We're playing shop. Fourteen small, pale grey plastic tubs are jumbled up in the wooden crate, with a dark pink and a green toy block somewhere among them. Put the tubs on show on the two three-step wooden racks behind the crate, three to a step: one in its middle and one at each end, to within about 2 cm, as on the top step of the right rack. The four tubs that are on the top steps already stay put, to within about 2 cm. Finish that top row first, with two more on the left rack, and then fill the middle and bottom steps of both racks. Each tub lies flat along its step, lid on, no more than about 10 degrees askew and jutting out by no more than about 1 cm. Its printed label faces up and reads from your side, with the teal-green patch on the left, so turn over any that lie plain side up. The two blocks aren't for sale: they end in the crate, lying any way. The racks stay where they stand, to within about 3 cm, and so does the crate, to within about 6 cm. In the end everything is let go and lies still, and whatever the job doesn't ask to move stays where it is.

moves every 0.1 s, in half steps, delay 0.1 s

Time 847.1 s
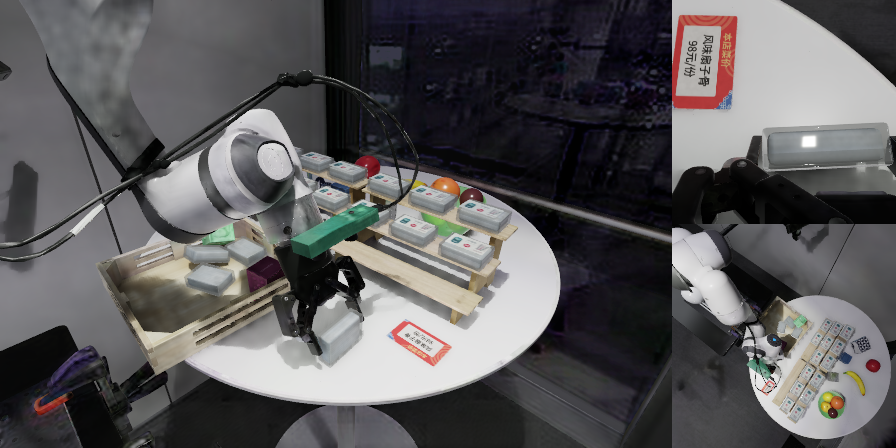C529 R500611348539584462430501429083e407470335

R508498491463502464500
R515496493465502467500
R518496493473502474500
R520496491478502479500
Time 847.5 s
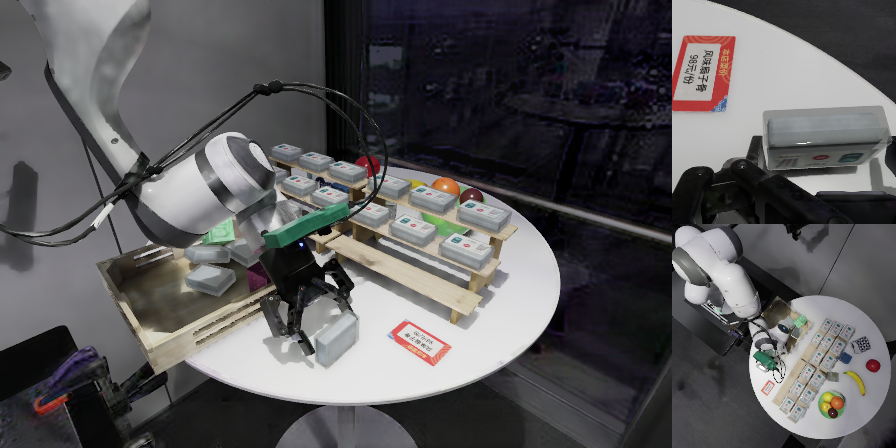C529 R498611348551569449430500429083e403473344

R518496490486500486500
R515494487491500492500
R512492487494502494500
R511490486
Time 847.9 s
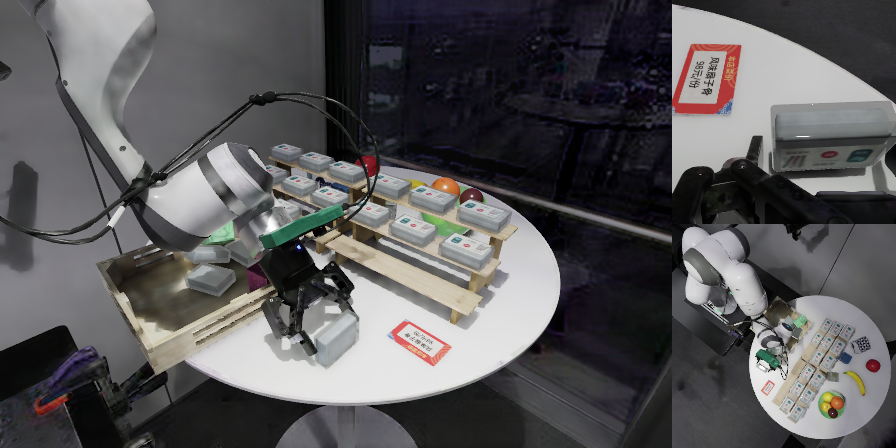C529 R499612348555563445430500429083e402477349

R508490489
R505494491
R501498496
hold
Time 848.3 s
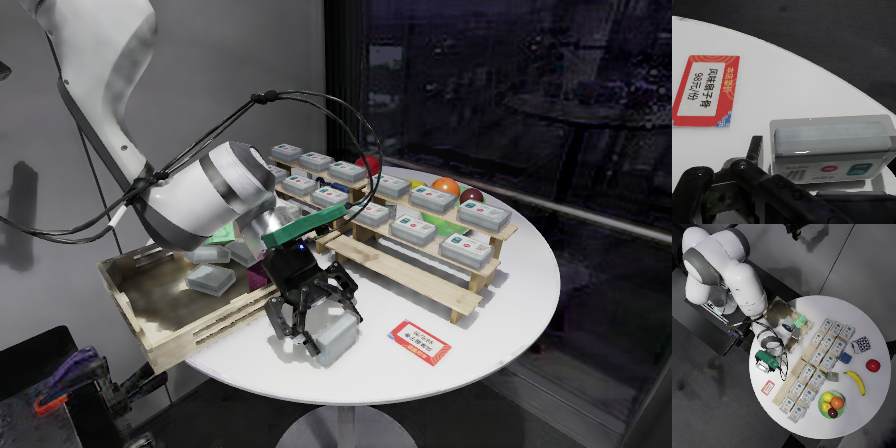C529 R500610347556561444429500430083e402477349

hold
hold
hold
hold
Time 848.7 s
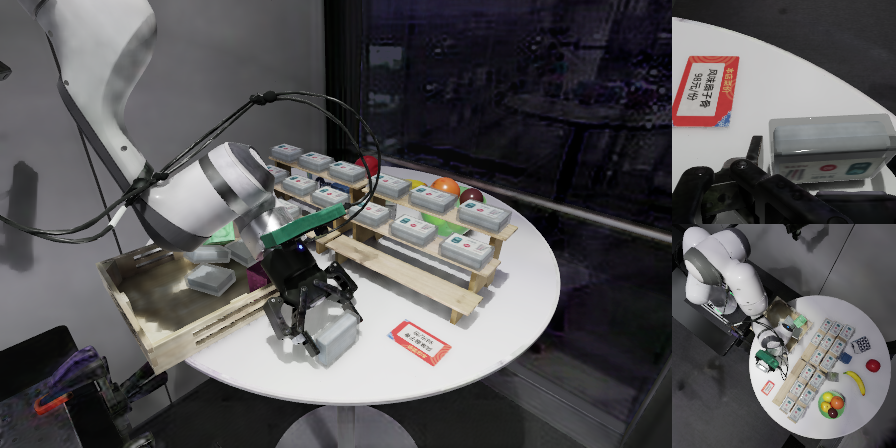C529 R500610347556561443429500430083e401477350

hold
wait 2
R501500501501500501460
R501500501501500501460
R500500500501500501460
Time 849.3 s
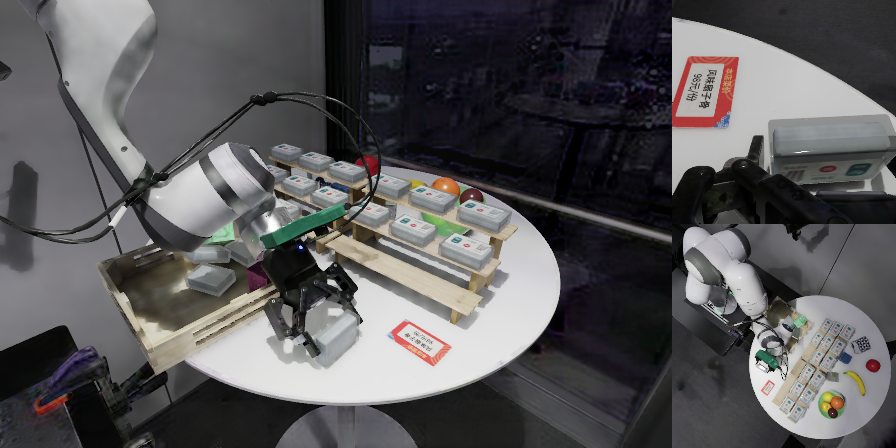C529 R500610347556560443429500430080e401477350

R500500500501500501460
R500500500501500501460
R500500500501500501460
hold
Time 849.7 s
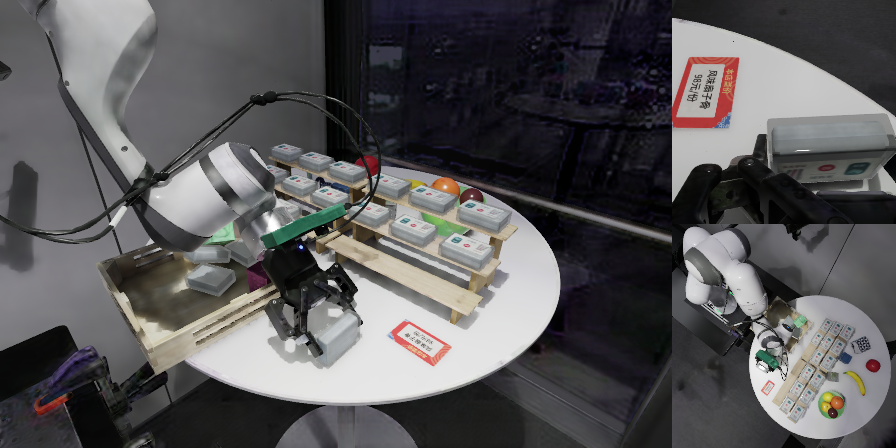C529 R501610347556560443429500430077e401476349

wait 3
R499480496
R500460492
R496440501509502503490
R489424514517504505490
R475408540534514508490
R461402557548524513490
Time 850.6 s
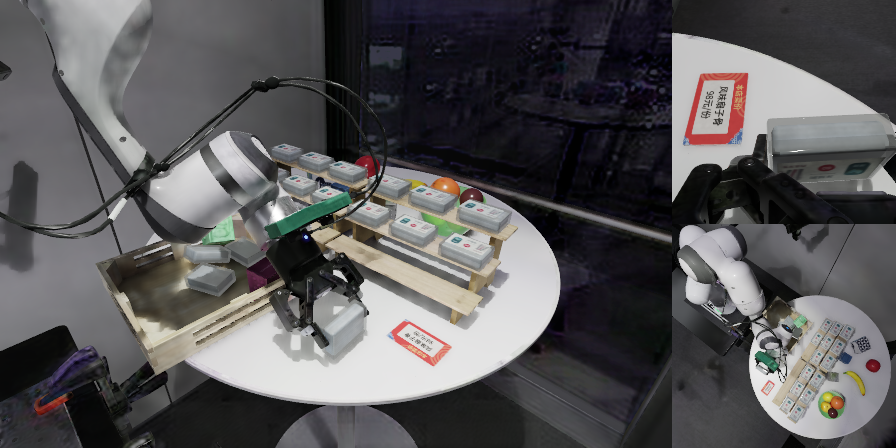C529 R503605348556562446428504431077e401474345

R446408579558538512490
R438418593562548507490
R434438609561558495490
R434456623558566486490
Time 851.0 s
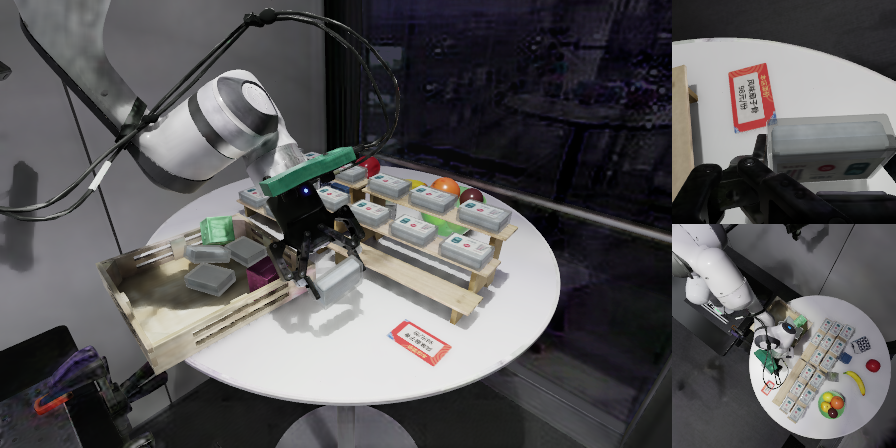C529 R499591362545579459415523452077e397466333

R435476631553574479490
R436488636552578478490
R443496634556574485490
R453502630561570489490
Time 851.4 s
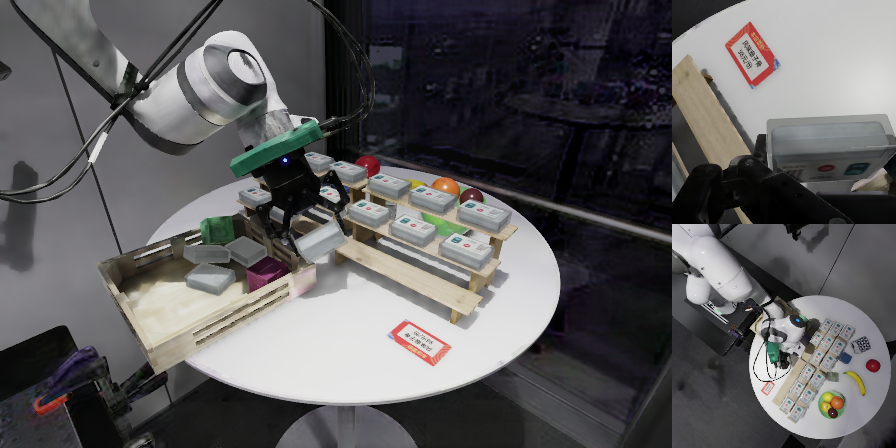C529 R492587379542585468409540489077e395464331

R463508614565560496490
R469512601571554499490
R470516585572544503490
R466520576572538506490
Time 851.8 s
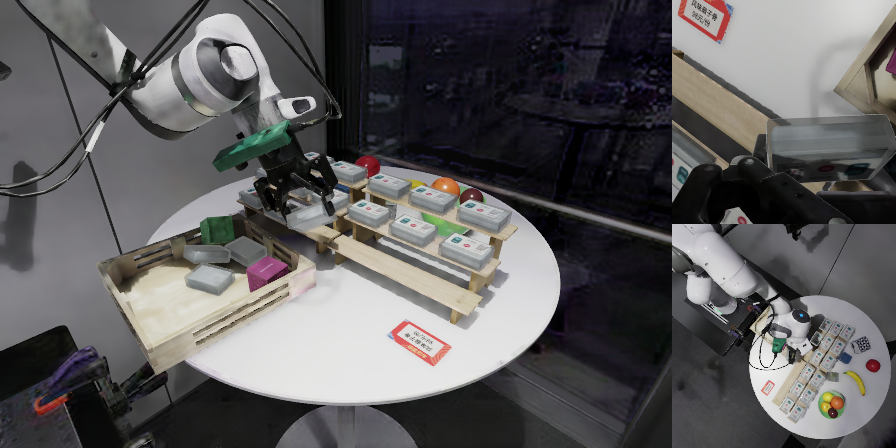C529 R487586399539592490415540534077e394464332

R464522563569532509490
R463522556568530510490
R463520553564524512490
R466522550560522510490
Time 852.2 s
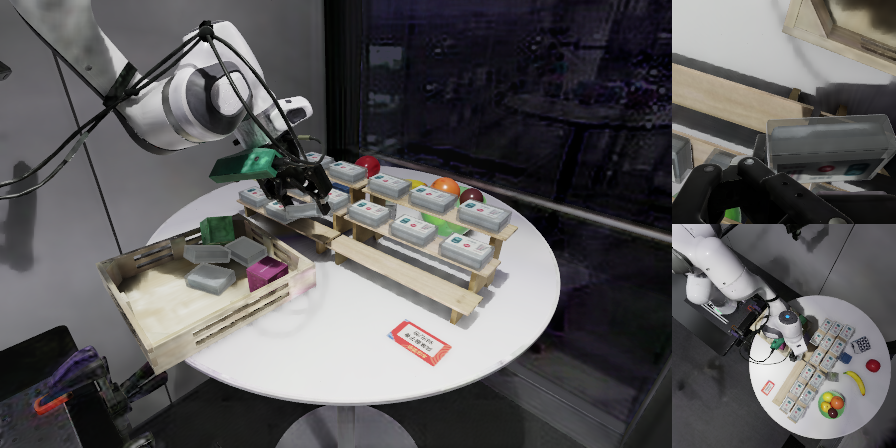C529 R485588408537592515420524554077e395464332

R474522542548514508490
R482524533537510505490
R491526524528508505490
R495526520524506504490
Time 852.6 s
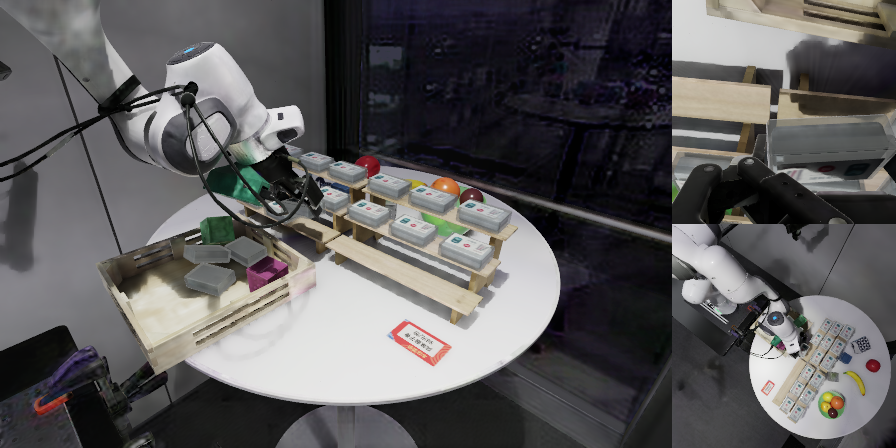C529 R482590416536586536424505565077e400466332

R499530518521506504490
R500532520521506504490
R503540523518504504490
R505546530516504504490
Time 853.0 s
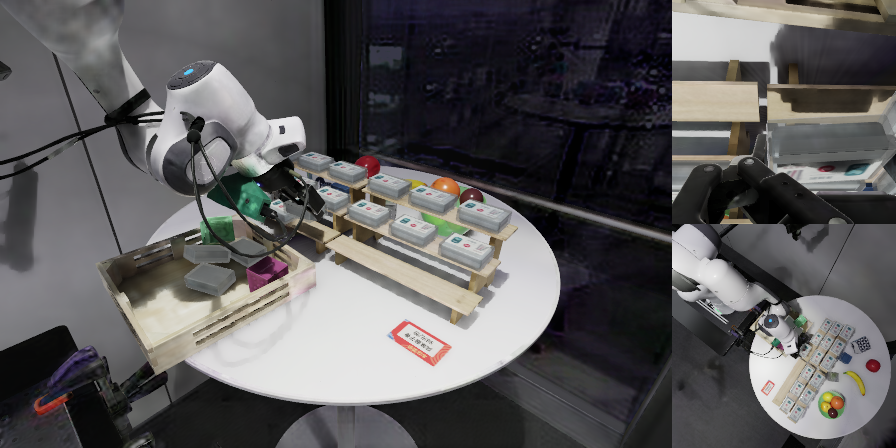C529 R483593418537582545426497567077e408468331

R508548532510502504490
R513548538506500503490
R515542539
R513538538
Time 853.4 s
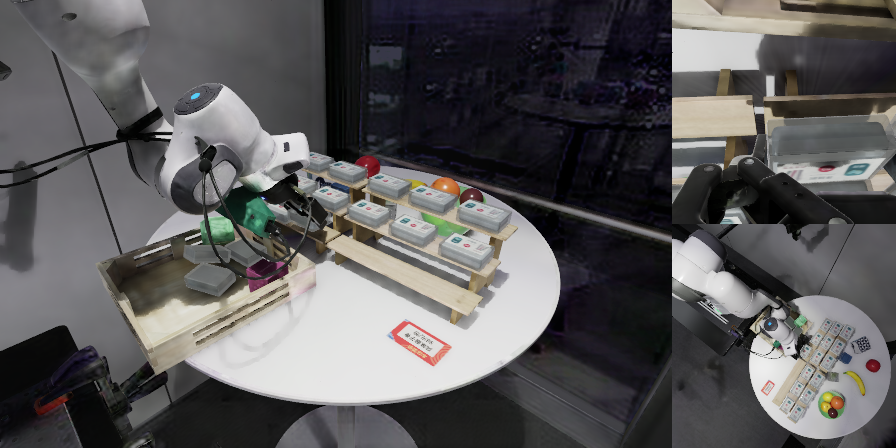C529 R485599420537580547427494568077e414472334

R509532534
R508528530
R502522524
R499516518
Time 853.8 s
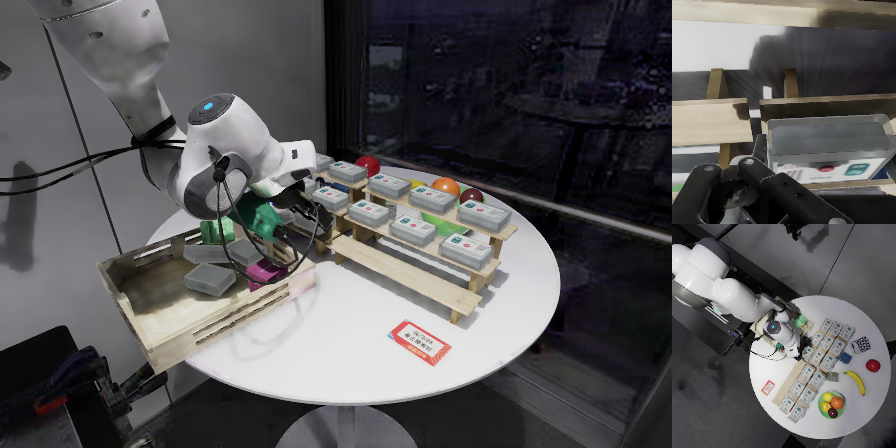C529 R487602423536580547427493568077e417475336

R497512514
R497510511
R496510510
R496510510
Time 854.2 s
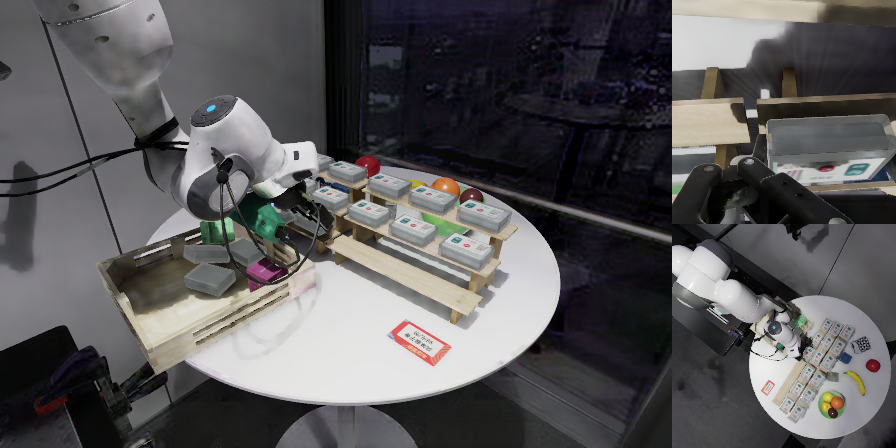C529 R487602424536580548427493568077e418476337

R497508506
R500506503
hold
hold
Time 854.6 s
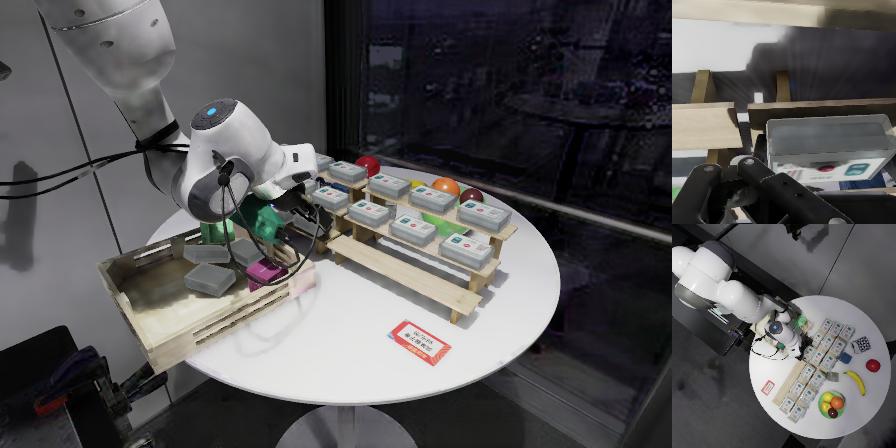C529 R486603425536580548426493567077e418477338

hold
hold
hold
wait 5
R499498499500500500514
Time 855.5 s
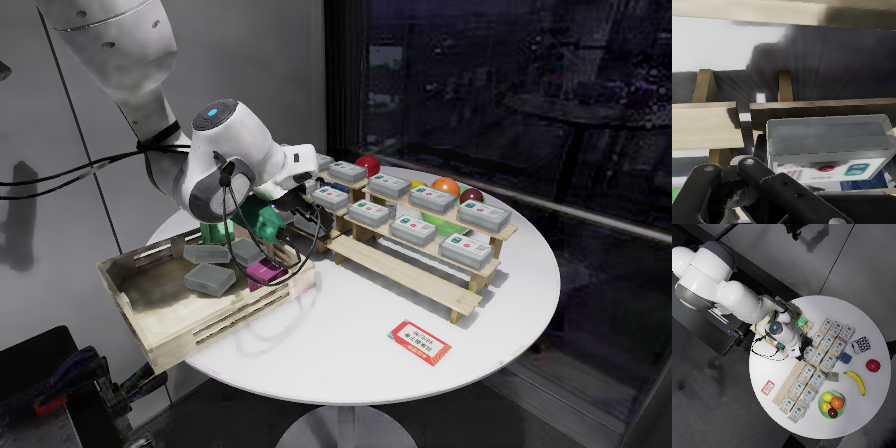C529 R487604425536580548426493567077e418477338

R499498499500500500507
R499498499500500500507
hold
hold
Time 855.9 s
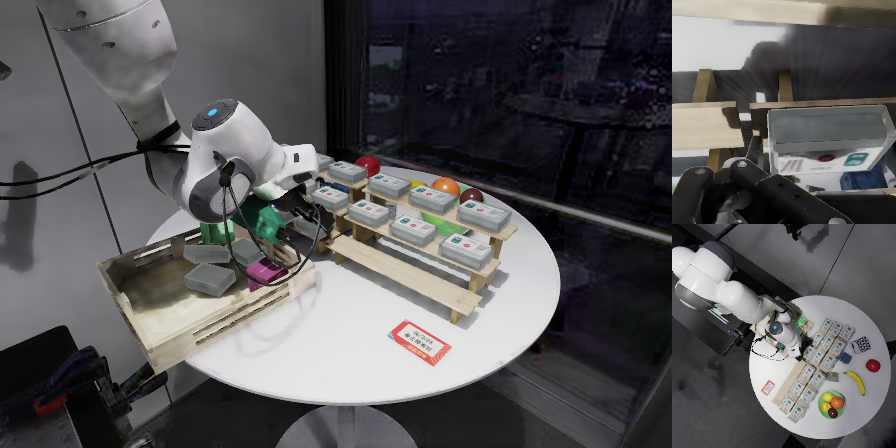C529 R487603425536580548426493567083e418477338

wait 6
R491484492
R486470486
R481454479499502504500
R475442474495504509500
